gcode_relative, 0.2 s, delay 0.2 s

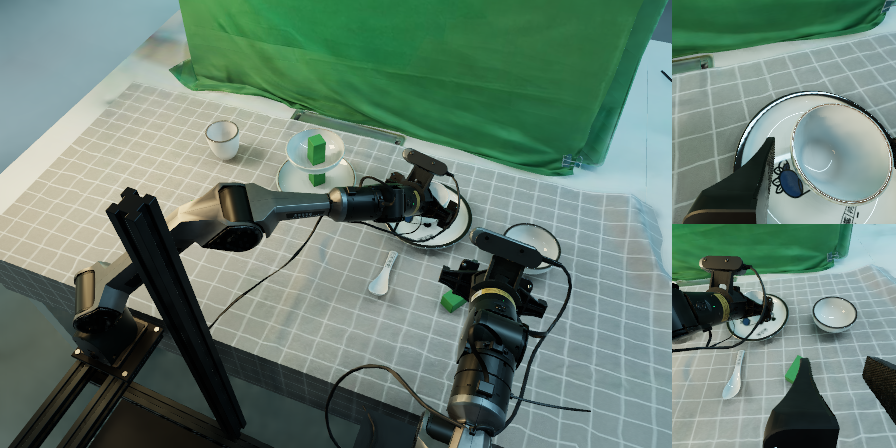R 232 -284 218, 81 4 -58, 1 -100 -6, 48. L 472 -141 73, 73 -21 -64, -28 -96 0, 99. Camera -255 -230 875, 58 23 -78, 38 -92 0

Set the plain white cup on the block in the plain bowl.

T1 G91 G1 X0.0 Y0.0 Z0.0 A0.0 B0.0 C0.0 S48.8
T2 G91 G1 X0.0 Y0.4 Z0.1
